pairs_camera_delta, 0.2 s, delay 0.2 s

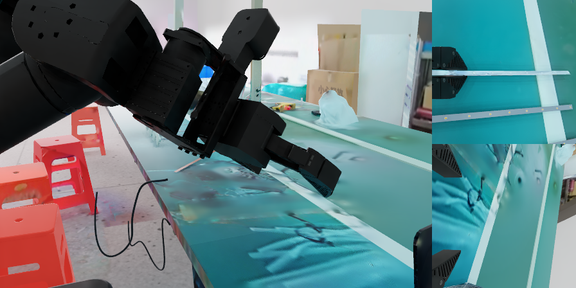R 114 51 530, 59 44 68, 67 20 -71, 108. L -209 -76 1480, 17 79 59, 31 52 -79, 8. Camera 340, 0 -97 -26

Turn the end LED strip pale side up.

L: position x=+2 y=+8 z=-2 rotation rx=+5.6 ry=+0.1 rz=+2.4 grip=-8
